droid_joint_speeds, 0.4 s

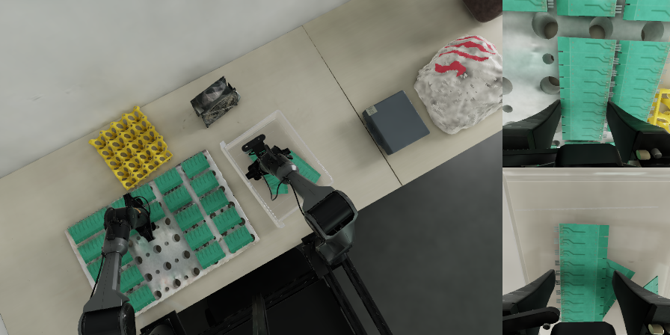R joints 9 106 -54 -2 36 6, 323 -255 31, 10 -2 -100, 6 -100 2, 76. L joints -19 115 -74 1 53 -112, 358 179 58, 3 1 -100, 100 4 3, 59. Camera 194 -121 1111, 13 -8 -99, -48 -88 0

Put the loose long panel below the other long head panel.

[0.00, 0.00, 0.00, 0.00, 0.00, 0.00, 0.22, 0.01, 0.01, 0.05, -0.03, -0.05, 0.03, 0.51]
